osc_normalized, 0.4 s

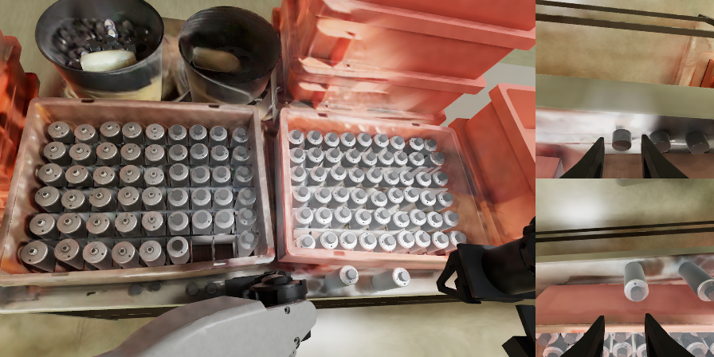R 397 -233 177, -7 1 -100, 16 99 0, 31. L 436 50 28, 19 0 -98, 0 100 0, 28. Camera 392 141 602, 40 -24 -88, -14 -97 20

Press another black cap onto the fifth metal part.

[0.000, 0.000, 0.000, 0.000, 0.000, 0.000, 0.29, 0.037, 0.003, -0.057, 0.000, 0.000, 0.000, 0.35]
